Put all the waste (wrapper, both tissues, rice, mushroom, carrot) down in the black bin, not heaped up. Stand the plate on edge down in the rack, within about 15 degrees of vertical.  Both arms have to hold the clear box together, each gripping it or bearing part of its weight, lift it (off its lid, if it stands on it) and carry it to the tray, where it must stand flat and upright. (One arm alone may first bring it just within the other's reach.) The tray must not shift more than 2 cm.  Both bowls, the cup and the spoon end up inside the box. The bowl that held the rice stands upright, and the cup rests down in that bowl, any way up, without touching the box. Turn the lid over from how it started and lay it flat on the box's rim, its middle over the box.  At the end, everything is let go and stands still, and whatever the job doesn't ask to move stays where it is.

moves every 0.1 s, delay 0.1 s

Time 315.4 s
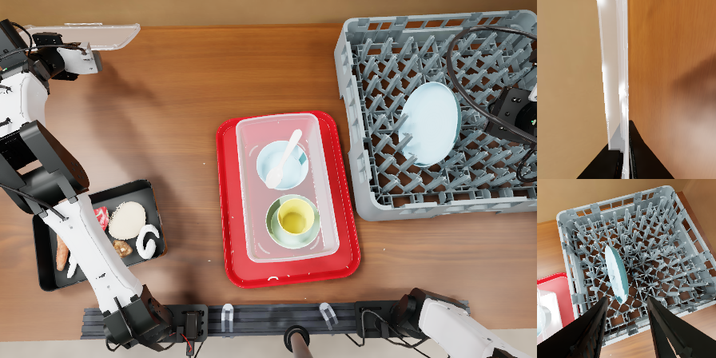C572 R593629317515576563597502475042 L384677394514554583501584446004

L501498501
L501498501
L501498501
L501498501
L501499501
L501498501
L501498501
L501498501
L501498501
L501498501
L501498501
L501498501
L501499501
hold
hold
L501498501
hold
L501499501
L501498501
L501498501
hold
hold
L501498501
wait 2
L505475495501500499497
L510451490501499497497
L523433481497498491497
L535419475496498486497
L528431483499498490497
L536438480497498487497
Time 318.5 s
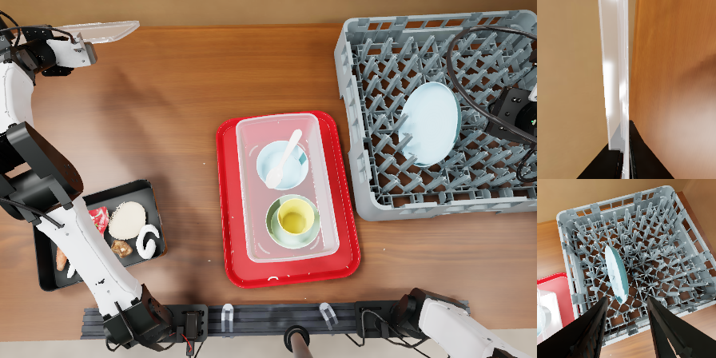C572 R593629317515576563597502475042 L388660387516557581510580441004

L546451472492498481497
L552451463488495477497
L552440460490494477497
L551434457491492477497
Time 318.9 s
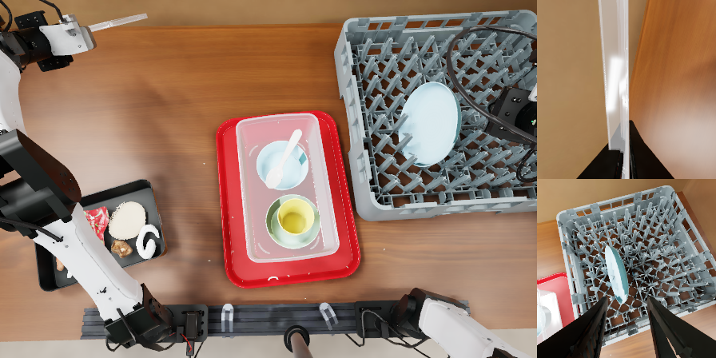C572 R593629317515576563597502475042 L401649377524565573527567431004

L549436454491491477497
L547440457490490478497
L545443460491490478497
L541452466491490480497
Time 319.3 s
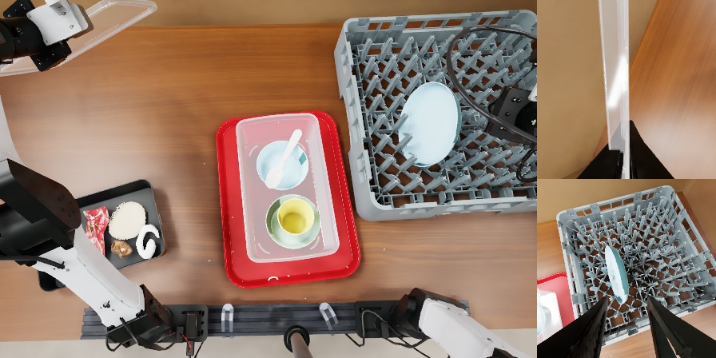C572 R593629317515576563597502475042 L413632363530568567546551427004

L537456469492490481497
L532462474494492484497
L533464473494492484497
L535465471493491483497
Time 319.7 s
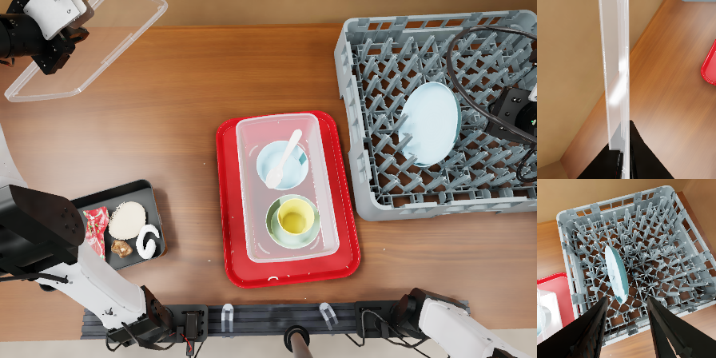C572 R593629317515576563597502475042 L421624355534571562560534428004

L534468474494492484497
L536470472493492484497
L538476468490492483497
L534481472491493485497
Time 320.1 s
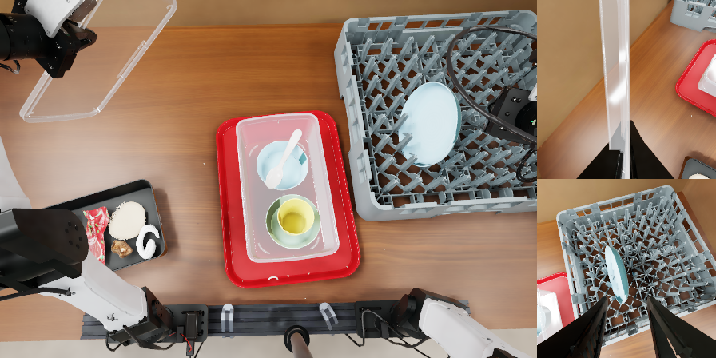C572 R593629317515576563597502475042 L430618347538572558570518431004

L535483472491492484497
L538487469488491482497
L534491472488492483497
L536490472488492482497
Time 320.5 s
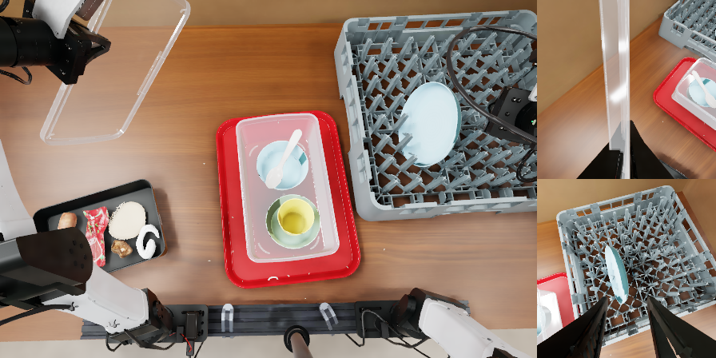C572 R593629317515576563597502475042 L439614340542572555577503436004

L538490470486490481497
L534492473488492483497
L537492473488492482497
L539494471486491481497
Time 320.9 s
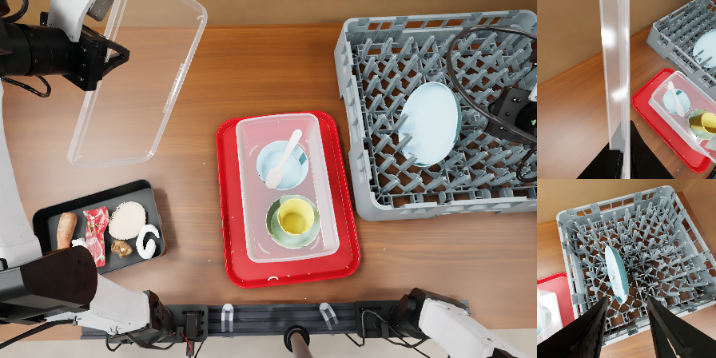C572 R593629317515576563597502475042 L447613334547572551581486444004

L534496476488492483497
L536497476487492482497
L539499475486491480497
L534500478488493483497
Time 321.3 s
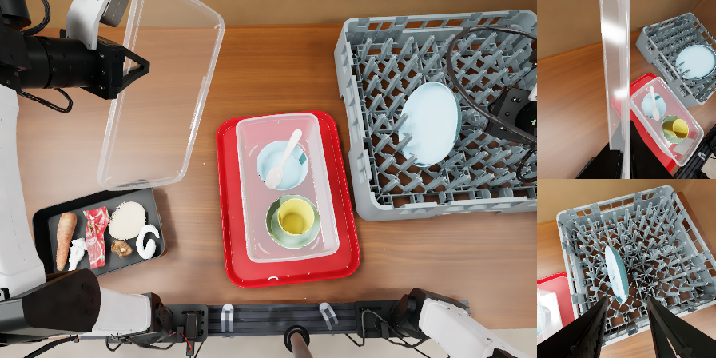C572 R593629317515576563597502475042 L457613328554570547582468453004

L536501477487492482497
L538504477486492481497
L534505478486494483497
L534508478485494481497
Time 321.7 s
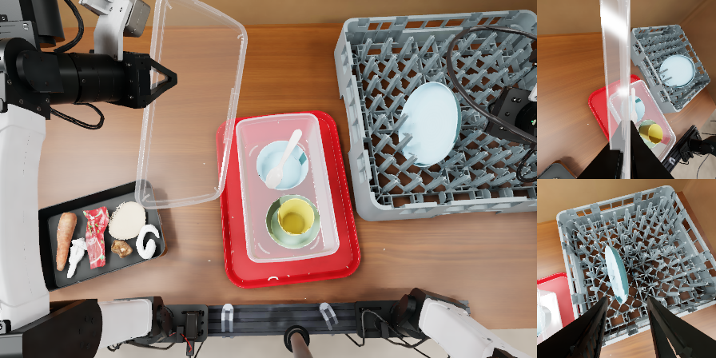C572 R593629317515576563597502475042 L468615323561567543579452463004

L537512479485493480497
L534512478485495482497
L535514477483496482497
L536517479484495481497
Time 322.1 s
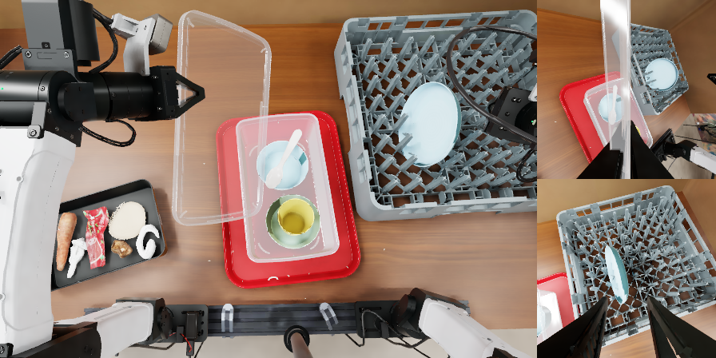C572 R593629317515576563597502475042 L477619321568561541573437473004

L534518479484496482497
L533522478482497482497
L532525480483497482497
L533527479483498482497
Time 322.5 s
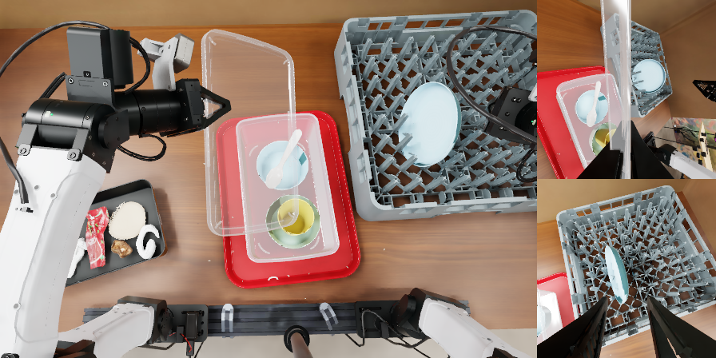C572 R593629317515576563597502475042 L487626318575553538563425481004

L529533479481499483497
L525536482480500485497
L522539483480500486497
L519533485482501488497
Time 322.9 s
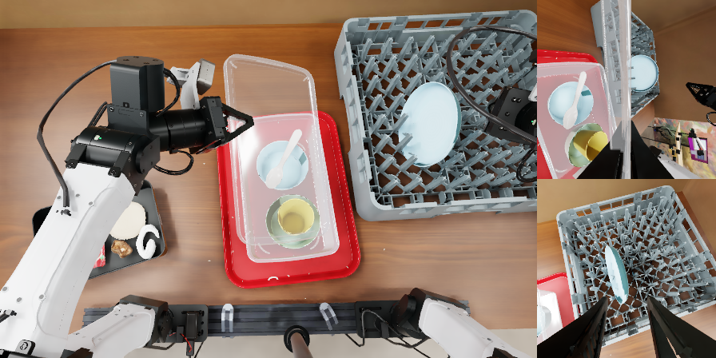C572 R593629317515576563597502475042 L495636316582546534551415491004

L515535485484501491497
L513534487487501494497
L511532486489502496497
L509529487490502497497
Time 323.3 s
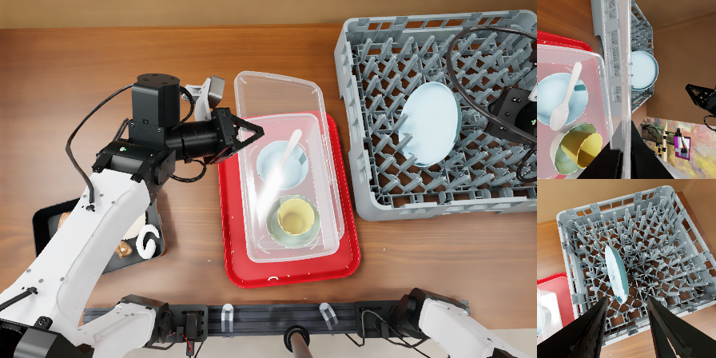C572 R593629317515576563597502475042 L499644316584543531546411499004

L508525488492502497497
L507522488493502497497
L503518489493501497497
L500514491494501498497
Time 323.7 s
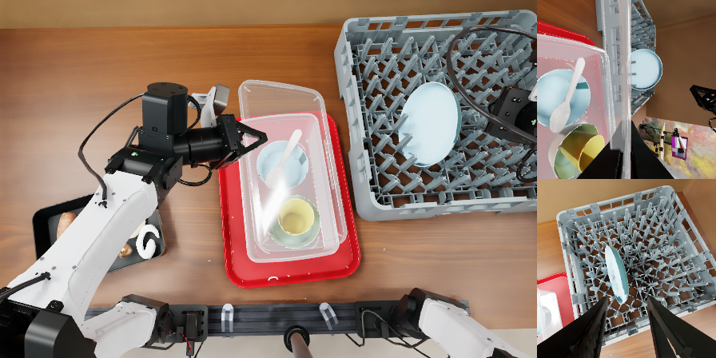C572 R593629317515576563597502475042 L500648315585543531545411501004

L497511493494500498497
L496509495495500498497
L495509495495499498497
L496509495495500498497
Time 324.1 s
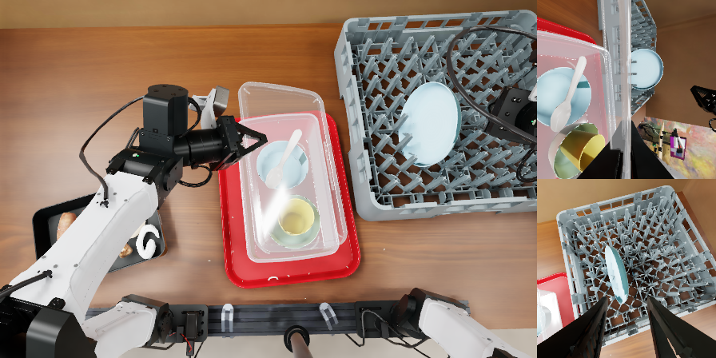C572 R593629317515576563597502475042 L499649316585543531544410502004

L498509493495500498497
L499509493495501499497
L499509493496501499497
L499509493496501499497
L499509493496501499497
L499509493496501499497
L499509493496501499497
L499509493496501499497
L499508493496501499497
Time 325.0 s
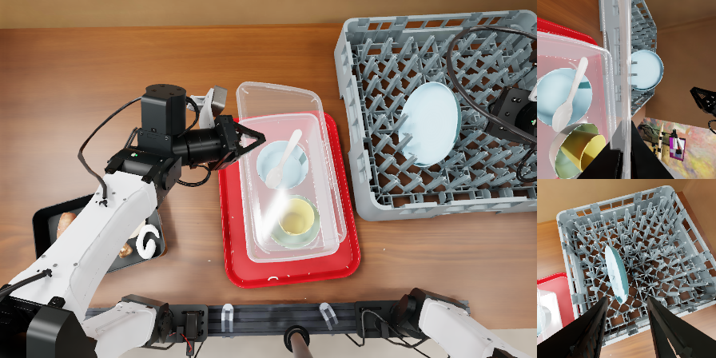C572 R593629317515576563597502475042 L499649315585543531544410503004

L499506495497500499497
L500503497
L500502498
hold
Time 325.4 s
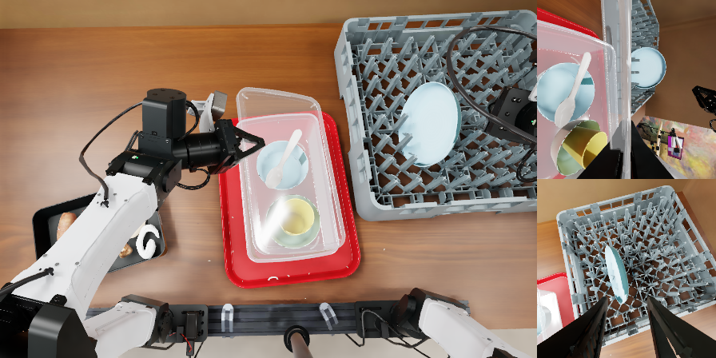C572 R593629317515576563597502475042 L499651314585543530544410505004

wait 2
L505509493499503499497
L509519486498505499497
L509523486497505499497
L507522490498504500497
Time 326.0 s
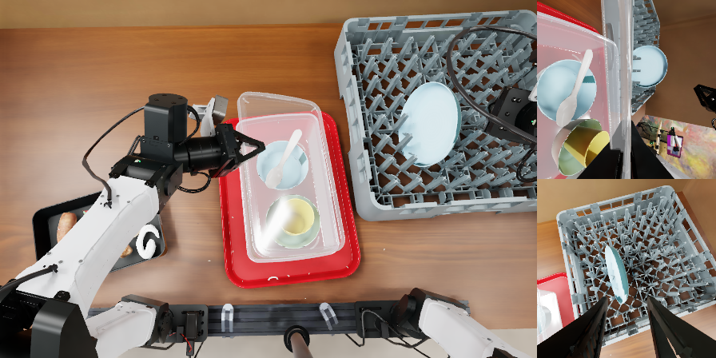C572 R593629317515576563597502475042 L499656312586543528543410506004

L507512494500503500497
L506505495
L505501496500503500514
L505501496500502500509
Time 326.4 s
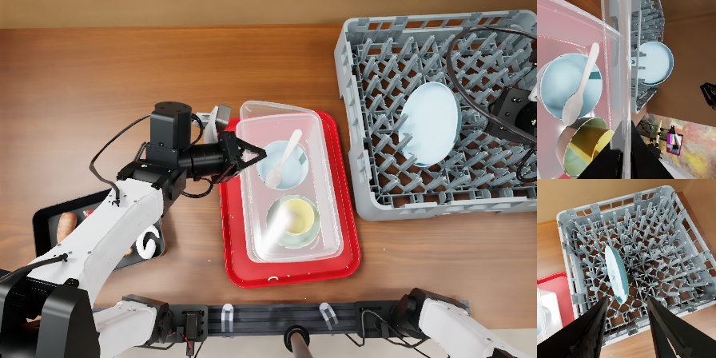C572 R593629317515576563597502475042 L499658312586543527543410506006

L505501496500502500505
L505501497
L504501497
L504501497
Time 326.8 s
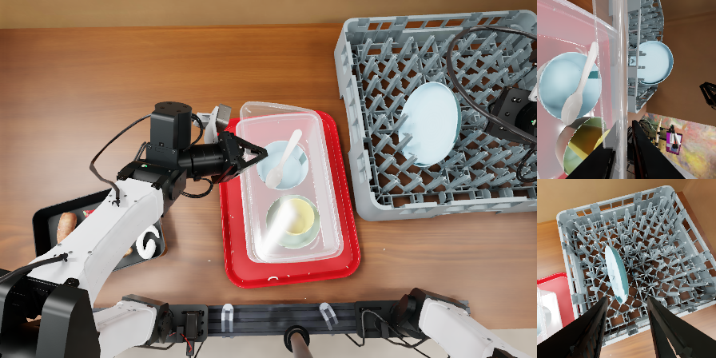C572 R593629317515576563597502475042 L500658312587543526542410506012

L505501497
L504501497501502500519
L504501497501502500519
L504501497500502500510
L504502497
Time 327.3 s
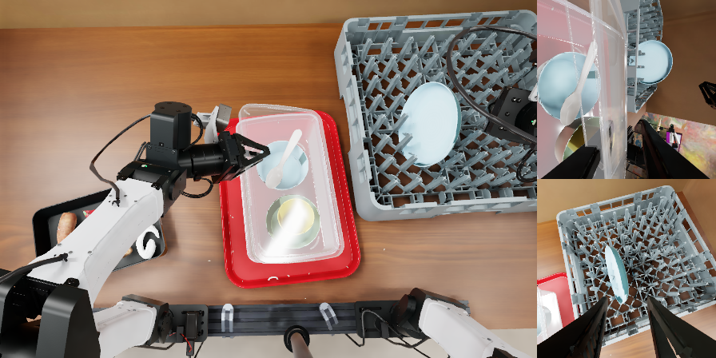C572 R593629317515576563597502475042 L500658311587542526542409506031

L504502497
L504502498
L504502498500501501521
L504502498500501501521
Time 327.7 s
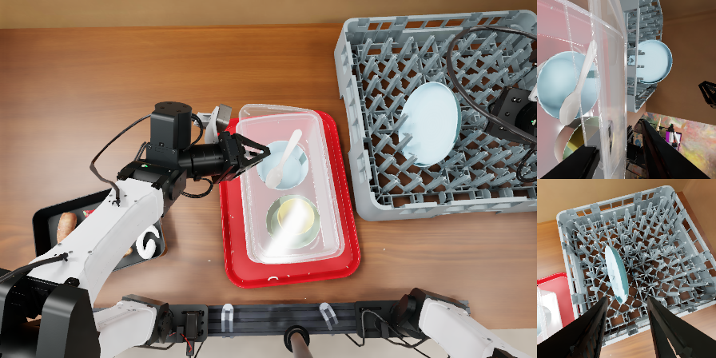C572 R593629317515576563597502475042 L500658311587542526542409506042

L503502498500501501509
L503502498
L504502498
L504502498
L497506500500500501538
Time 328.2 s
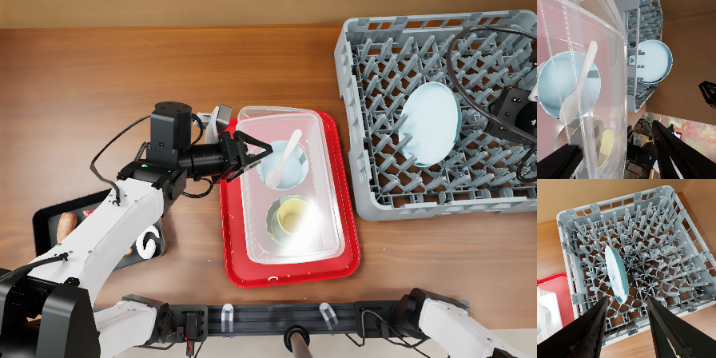C572 R593629317515576563597502475042 L500658311587542526542409506051

L490510503500498501538
L487513501501499501518
L485512500
L485499500505501501500
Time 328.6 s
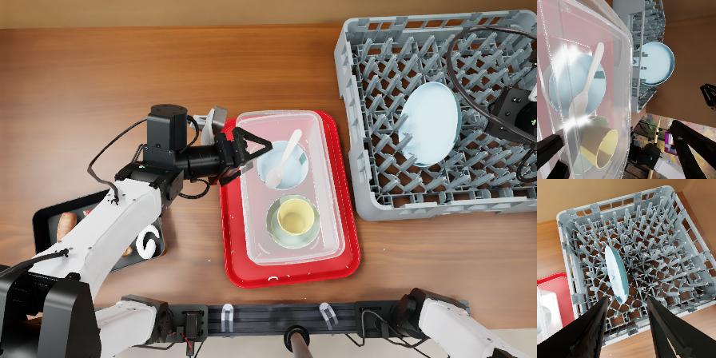C572 R593629317515576563597502475042 L496661312586542527542410508089

L484487502508501501500
L483482502509501501500
L483477504511502500500
L483479504511502500500
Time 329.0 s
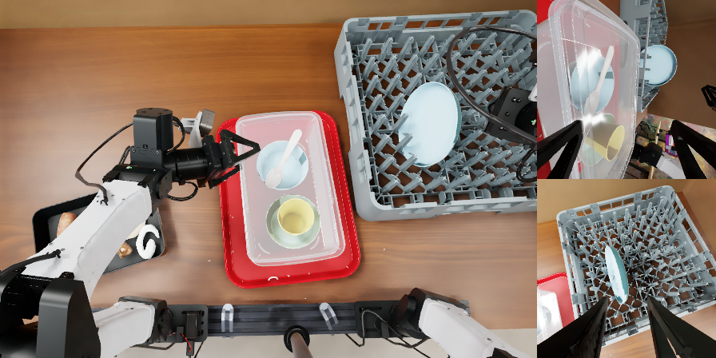C572 R593629317515576563597502475042 L490661311586543528542410509089

L483483504510503501500
L480478501509503501500
L476470500510503502500
L472453500512503502500
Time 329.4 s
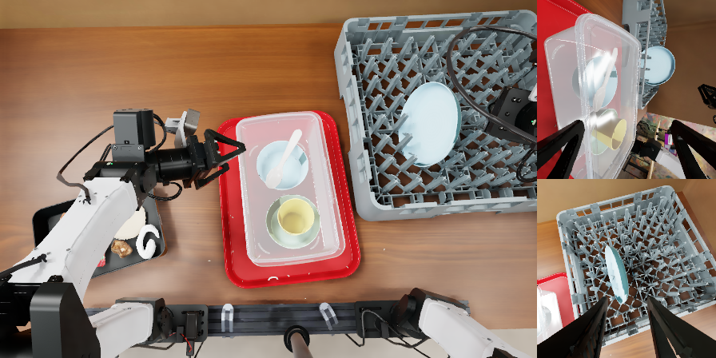C572 R593629317515576563597502475042 L483659310586544527542410512089

L470441499514503502500
L476451503514504502500
L484468505513504502500
L491484505509504502500
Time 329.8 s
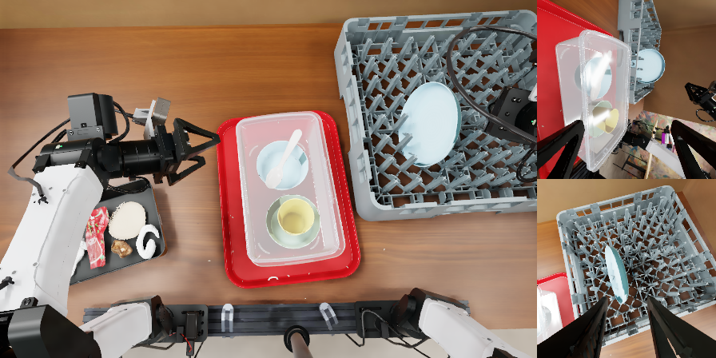C572 R593629317515576563597502475042 L474646309586543529542410508089

L495495502504503501500
L498499501502503501500
L500501499
L500501499502501500500
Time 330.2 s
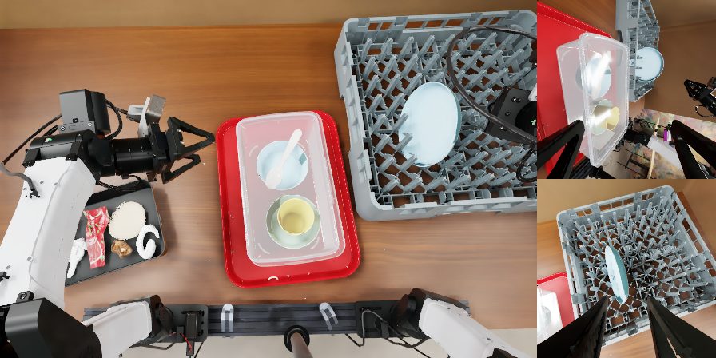C572 R593629317515576563597502475042 L473646309586543527543410508089

hold
hold
hold
hold
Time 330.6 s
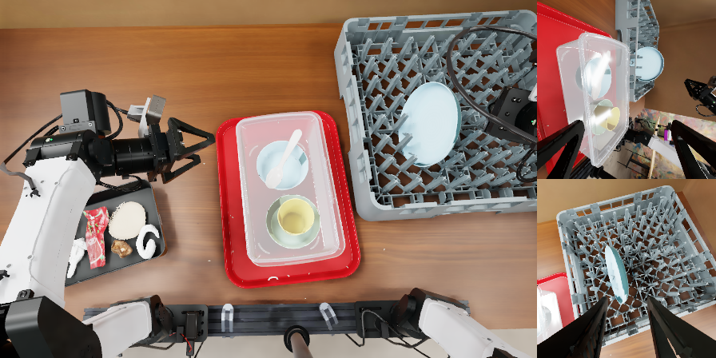C572 R593629317515576563597502475042 L473646309586543527542410507089

hold
hold
hold
hold
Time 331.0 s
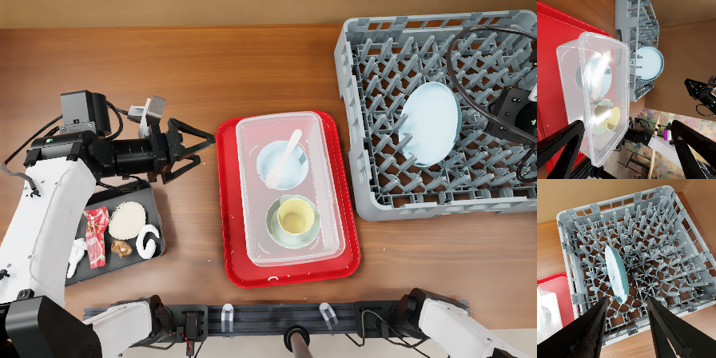C572 R593629317515576563597502475042 L473647309586543527542410507089

hold
hold
hold
hold
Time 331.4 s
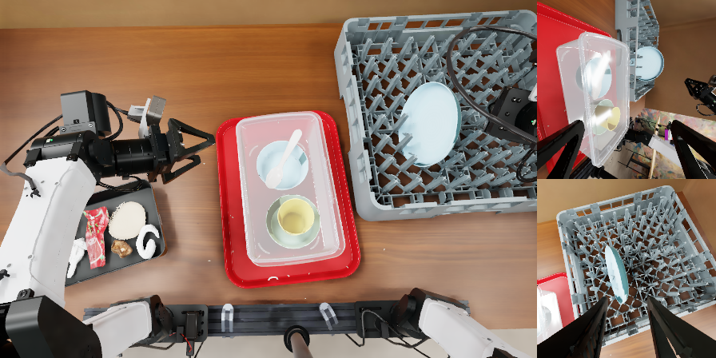C572 R593629317515576563597502475042 L473647309586543527543410506089

hold
hold
hold
hold
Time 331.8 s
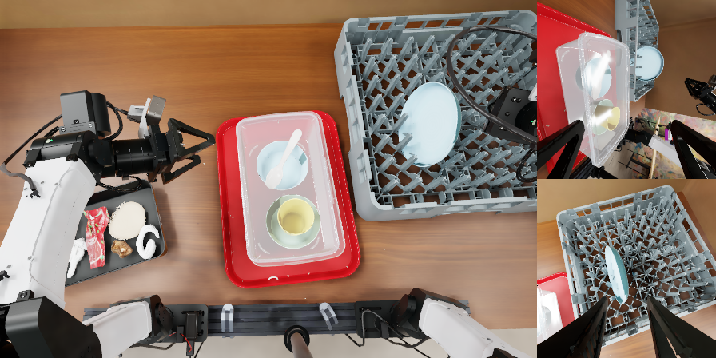C572 R593629317515576563597502475042 L473646308586543527543410506089

hold
hold
hold
hold
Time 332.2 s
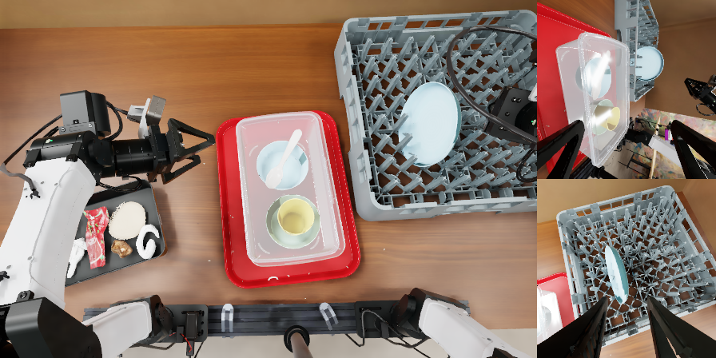C572 R593629317515576563597502475042 L473646308586543527543410506089

done
